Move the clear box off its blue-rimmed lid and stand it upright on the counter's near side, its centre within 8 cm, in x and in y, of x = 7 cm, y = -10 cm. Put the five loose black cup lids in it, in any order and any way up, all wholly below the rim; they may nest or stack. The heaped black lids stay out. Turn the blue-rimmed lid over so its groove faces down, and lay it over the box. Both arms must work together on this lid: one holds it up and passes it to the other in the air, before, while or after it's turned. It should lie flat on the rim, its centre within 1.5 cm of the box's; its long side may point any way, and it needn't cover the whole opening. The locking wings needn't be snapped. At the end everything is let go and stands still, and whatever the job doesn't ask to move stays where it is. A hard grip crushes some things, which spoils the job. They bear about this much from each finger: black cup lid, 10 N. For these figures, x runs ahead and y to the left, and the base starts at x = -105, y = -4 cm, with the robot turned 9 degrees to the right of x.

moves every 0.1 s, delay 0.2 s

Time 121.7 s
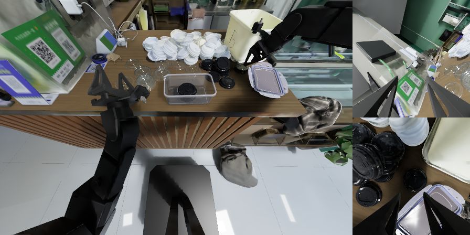C560 R586572367484594530587499549050e623505283 L451543315477454585538577552060e423604219

R499503504
R499502502
hold
hold
hold
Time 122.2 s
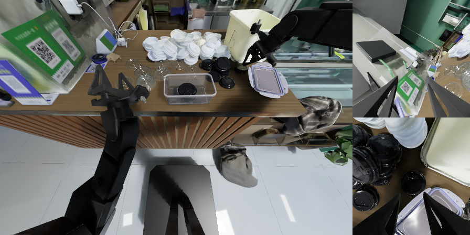C560 R586573369484594530588499548050e622506284 L451543315477454585538577552060e423604219

hold
hold
R499498500
R499498500
R500498500
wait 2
R500503504
R500507507
R500508508
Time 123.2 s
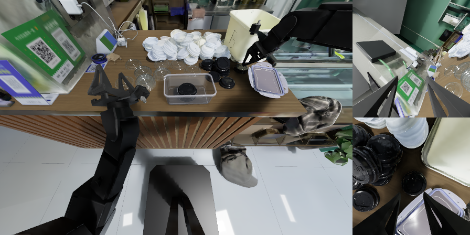C560 R586573369484594530587500549050e621506285 L451543315477454585538577552060e423604219

R500505506
R502504505
R502505504
R501507503
R501507503
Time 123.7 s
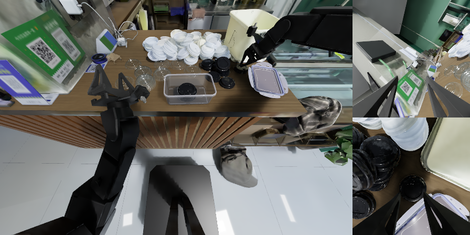C560 R585576372483594530587500549050e619508287 L451543315477454585538577552060e423604219

R501506503
R502503502
hold
hold
hold
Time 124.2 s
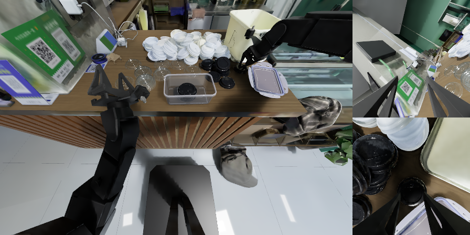C560 R585579373483594530587500549050e618509289 L451543315477454585538577552060e423604219

hold
hold
R500501500
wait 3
R500507499
R500508499
R497507496
R494506494
R491506492
R488505490498498500500
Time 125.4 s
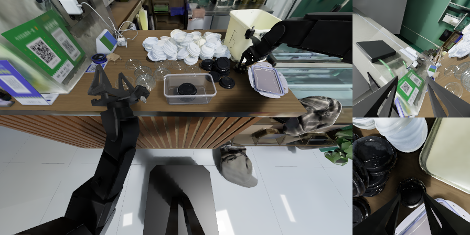C560 R585579374484593532588499548050e618510289 L451543315477454585538577552060e423604219

R487504489498497500500
R486503488498496501500
R487502489498497501500
R491502490
R494502491
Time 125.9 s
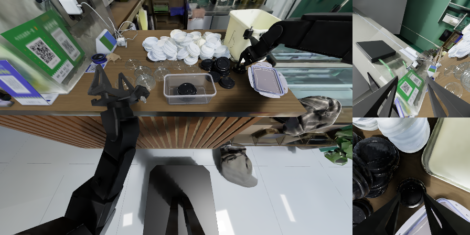C560 R583579373484593532588499547050e618509289 L451543315477454585538577552060e423604219

R495501492
R496501493
R500500500500500500500
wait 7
R500495499499499500500
R500490499
R501486497496497498517
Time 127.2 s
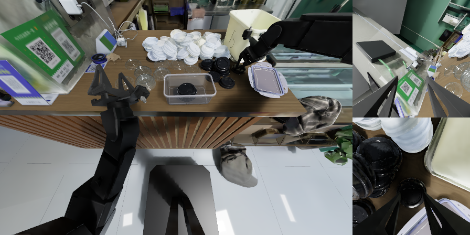C560 R582579373484593532588499548050e618509289 L451543315477454585538577552060e423604219

R501483495493494497517
R502482497494494496528
R502479499495495495520
R501483502498497498511
R500487506
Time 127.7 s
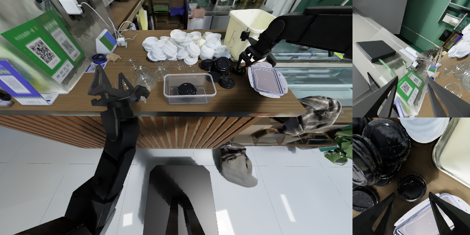C560 R582578367487598518583500556079e617507290 L451543315477454585538577552060e423604219

R501491505
R500491504
R501491504
R500491504
R501492504
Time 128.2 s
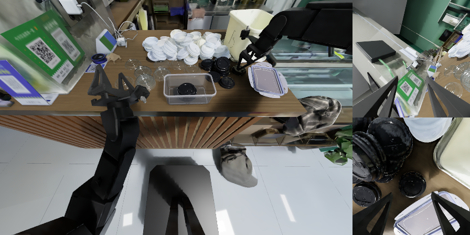C560 R582576367488598516581500558084e616506290 L451543315477454585538577552060e423604219

R500494503
R499497502
R499498501
R499498501
R499498500
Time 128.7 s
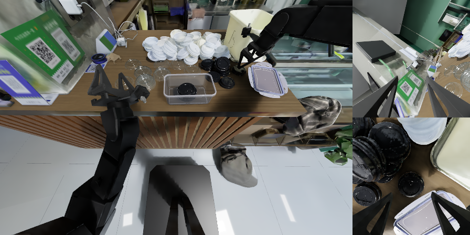C560 R583574368488598517582500558084e616505290 L451543315477454585538577552060e423604219

R499498500
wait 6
R499501499
R500504498499499499500
R500507498
R499510499500499499500
R499512500
R500515499
R501515499
R503513500
R505511501
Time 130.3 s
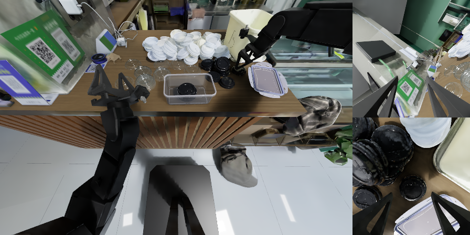C560 R581576369486597518581500559084e615506291 L451543315477454585538577552060e423604219

R506512500
R505513500
R505513499
R505512499
R505510499
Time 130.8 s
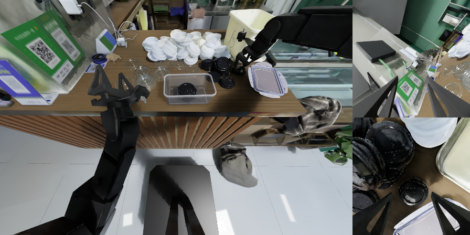C560 R580579369486597518581500559084e614508292 L451543315477454585538577552060e423604219

R505510500
R505510500
R505509499
R505507499
R505506499
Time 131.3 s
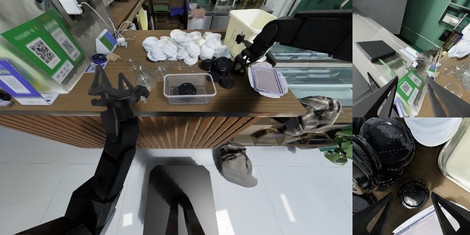C560 R580581370486597518581500559084e614509292 L451543315477454585538577552060e423604219

R505506499
R505506499
R503504499
R502502500
hold
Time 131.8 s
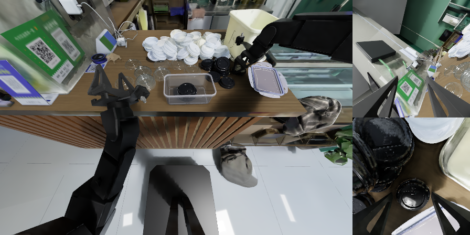C560 R581583369488598517581500559084e614509293 L451543315477454585538577552060e423604219

hold
hold
R500499500500500500494
R500499500500500500494
hold
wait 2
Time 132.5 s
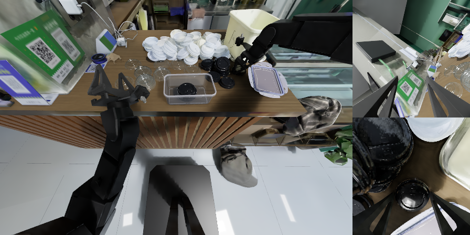C560 R581583369488598517581500559078e613509293 L451543315477454585538577552060e423604219

hold
R500499500500500500493
R500499500500500500493
hold
hold
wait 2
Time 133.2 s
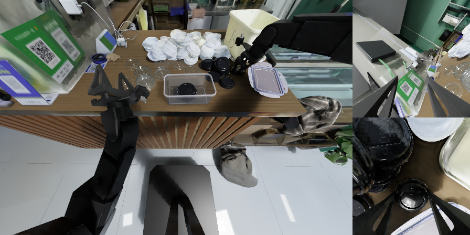C560 R581583369488598517581500559073e614509293 L451543315477454585538577552060e423604219

R501489499
R502480497
R503469495
R504459494
R504470494
R502484496
R498493496
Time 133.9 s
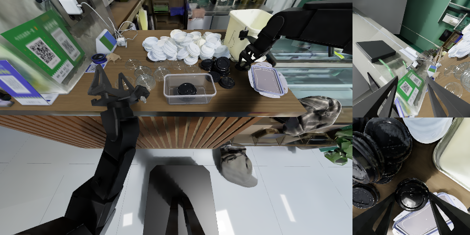C560 R583575368490598517581498559073e615506291 L451543315477454585538577552060e423604219

R497494496
R498494496
R500495498
R501497499
R500497500
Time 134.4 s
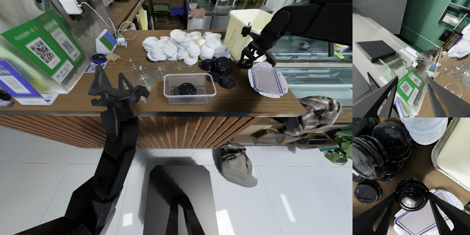C560 R583573367489598517581499559073e616504289 L451543315477454585538577552060e423604219

R500498500
R500498500
R500498500
R500498500
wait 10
R497486493
R494473487
R484469483
R475476481501500501500
R469484478499500500500
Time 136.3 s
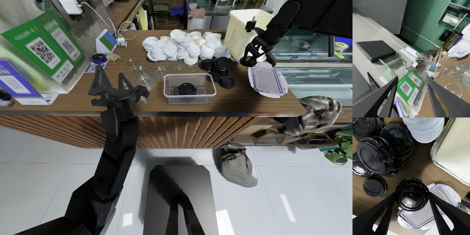C560 R582567364489598517582499557073e618502287 L451543315477454585538577552060e423604219

R466491478499500500500
R463495481501501500500
R461500480500500500500
R471500486
R469499488500498500500
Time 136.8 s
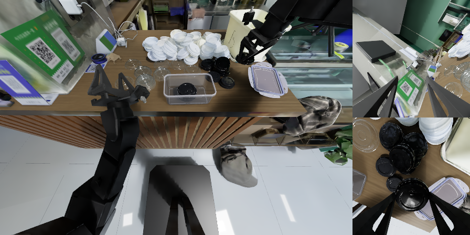C560 R570561355490598518586500550073e620498284 L451543315477454585538577552060e423604219

R465498487501501500500e486490511
R455499482500499500500e483490514
R468500486500497498500
R469503486499497499500
R469503485499501499500
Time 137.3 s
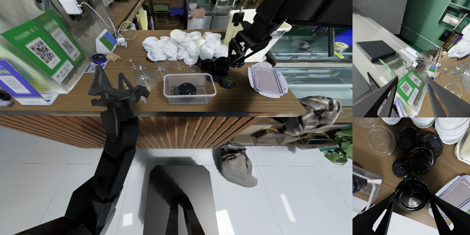C560 R557560349490598519588500547073e616495287 L451543315477454585538577552060e423604219

R458503481500500499500
R466501486
R469501485500497500500
R468502485499502500500
R457502480499499500500
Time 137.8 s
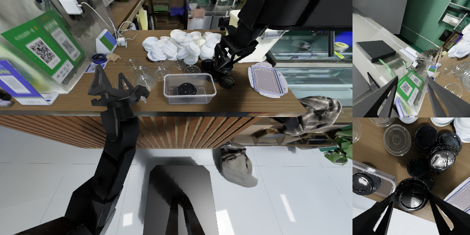C560 R545560343491598520590499543073e610494292 L451543315477454585538577552060e423604219

R467501486500497500500
R471503485499498500500
R469505484499502500500
R457504479500500500500
R467504483499497500500
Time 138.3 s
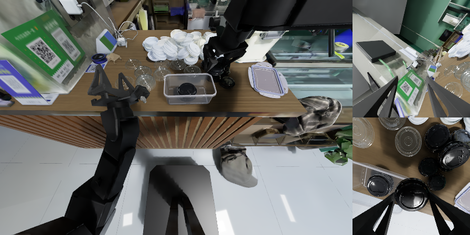C560 R534559338492598521593500536073e603494297 L451543315477454585538577552060e423604219

R471504484499498500500
R470504485499503500500
R465504482499499500500
R467508483499498500500
R476512487499501500500
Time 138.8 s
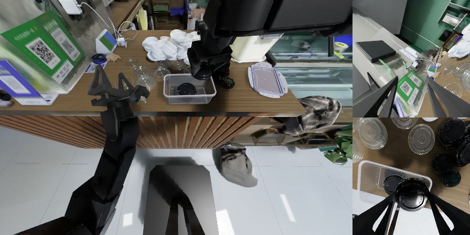C560 R520559331493597521595500531073e592495303 L451543315477454585538577552060e423604219

R477514487499501500500
R482510489
R489510493
R494512496
R494514496
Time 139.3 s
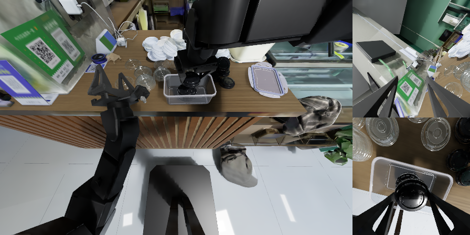C560 R512563327494597522596500529073e582500308 L451543315477454585538577552060e423604219

R494513496
R494511496
R493511497
R493511497
R493510497
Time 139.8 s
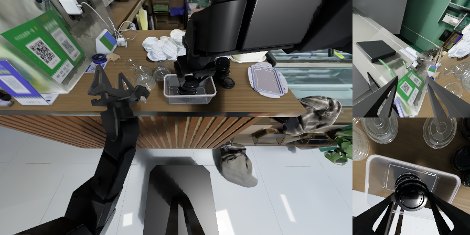C560 R511567326493598521596501528073e582503309 L451543315477454585538577552060e423604219

R495508498
R495506498
R495504499
R495504498
R495505499
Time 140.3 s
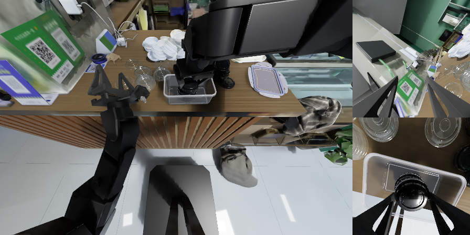C560 R511569326493598521596501528073e582505309 L451543315477454585538577552060e423604219

R495504499
R497504498
hold
hold
hold
hold
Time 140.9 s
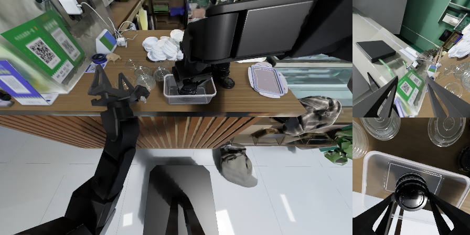C560 R510570326493598521595500530073e581505310 L451543315477454585538577552060e423604219

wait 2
R499500501
R498500502
R499502502
R500502503
R501503503
R500502503
R500501503
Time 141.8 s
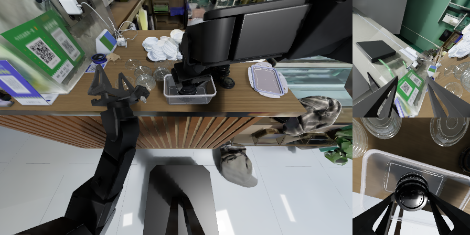C560 R509571325493598521595500531073e580506310 L451543315477454585538577552060e423604219

R500500503
R501499503
R501499503
R501499503
R501499502
R501499501
hold
